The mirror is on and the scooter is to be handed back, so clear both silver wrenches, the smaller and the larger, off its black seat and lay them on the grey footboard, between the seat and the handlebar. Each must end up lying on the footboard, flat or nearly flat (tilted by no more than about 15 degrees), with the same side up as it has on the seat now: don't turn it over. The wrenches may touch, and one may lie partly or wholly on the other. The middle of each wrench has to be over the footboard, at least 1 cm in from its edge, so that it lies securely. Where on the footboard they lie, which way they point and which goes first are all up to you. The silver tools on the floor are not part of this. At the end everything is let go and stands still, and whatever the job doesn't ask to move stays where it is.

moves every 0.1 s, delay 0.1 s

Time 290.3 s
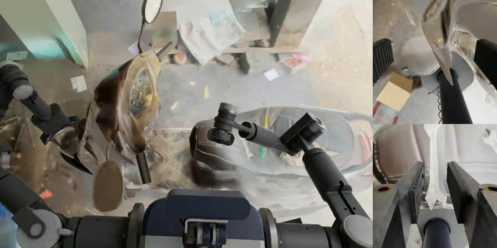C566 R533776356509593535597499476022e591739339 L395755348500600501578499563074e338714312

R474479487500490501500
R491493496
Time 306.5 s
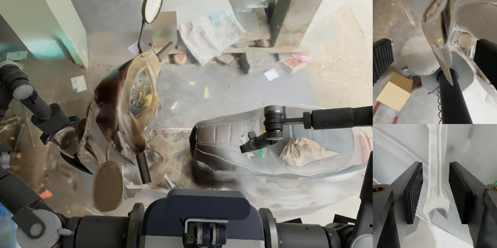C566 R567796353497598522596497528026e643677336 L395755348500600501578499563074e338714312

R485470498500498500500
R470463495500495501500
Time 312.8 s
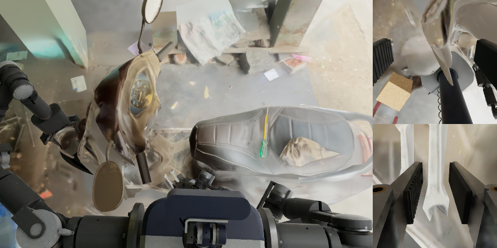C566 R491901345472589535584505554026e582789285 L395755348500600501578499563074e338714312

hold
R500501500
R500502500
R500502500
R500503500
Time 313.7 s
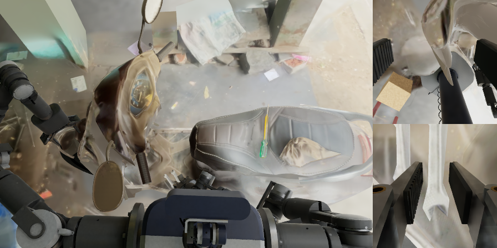C566 R492903345473590535584504554026e581789285 L395755348500600501578499563074e338714312

R500502500
R500502500
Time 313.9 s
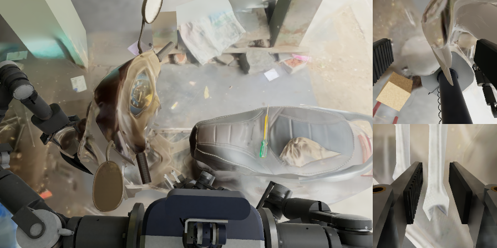C566 R492904345473590535584504554026e581789285 L395755348500600501578499563074e338714312

R500500500
R500500500
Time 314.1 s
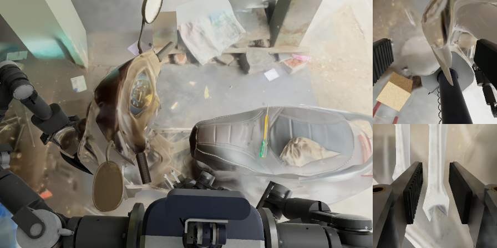C566 R492904345473589535584504554026e581789285 L395755348500600501578499563074e338714312

hold
hold
R500500500500500500514
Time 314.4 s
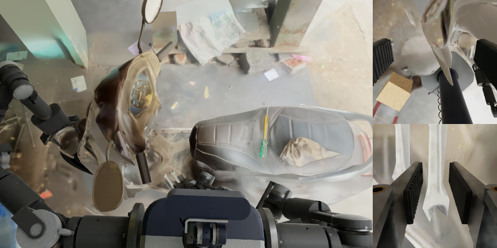C566 R492904345473590535584504554026e581789285 L395755348500600501578499563074e338714312

R500500500500500500512
R500500500500500500509
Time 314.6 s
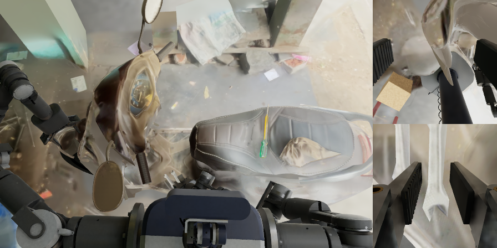C566 R492904345473590535584504554035e581789285 L395755348500600501578499563074e338714312

hold
hold
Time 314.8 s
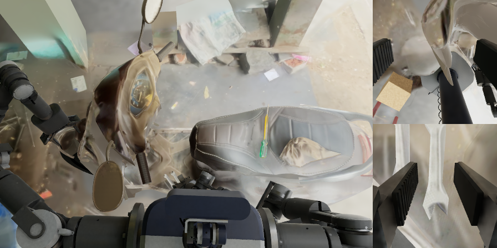C566 R492904345473590535584504554036e581789285 L395755348500600501578499563074e338714312

hold
R500490500
R500480499
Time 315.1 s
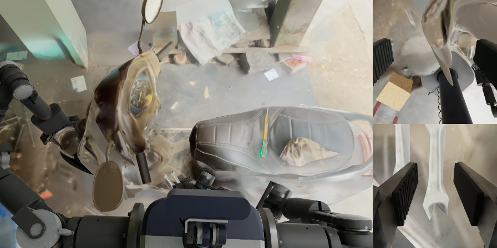C566 R492903345473590535584504554036e581789285 L395755348500600501578499563074e338714312

R499463496
R499452493
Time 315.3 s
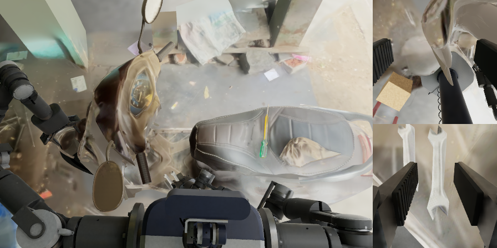C566 R491896345473589535584504554036e584790285 L395755348500600501578499563074e338714312

R497448490
R497448488
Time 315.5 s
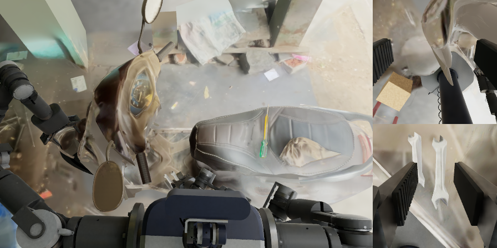C566 R491883343473590535584504554036e588791284 L395755348500600501578499563074e338714312

R497454489
R497460490
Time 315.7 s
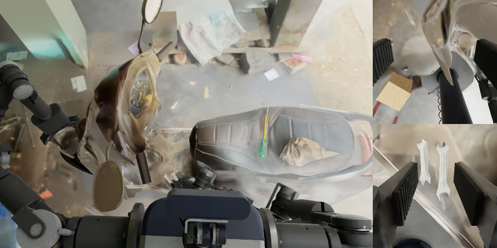C566 R490873340473589536584504554036e590792283 L395755348500600501578499563074e338714312

R498478494
R498494499
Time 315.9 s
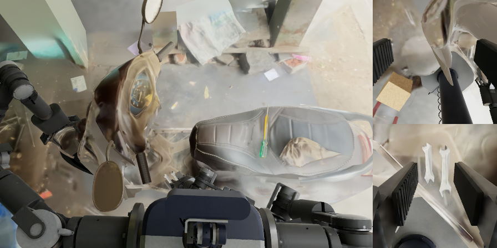C566 R490868339472589536584504554036e590792283 L395755348500600501578499563074e338714312

hold
hold
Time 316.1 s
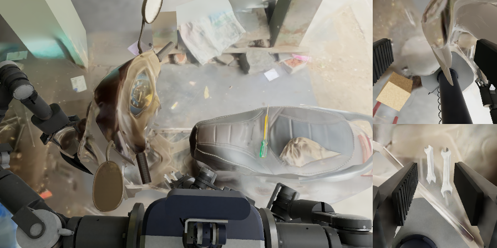C566 R489868339472589536584504554036e590792283 L395755348500600501578499563074e338714312

hold
hold
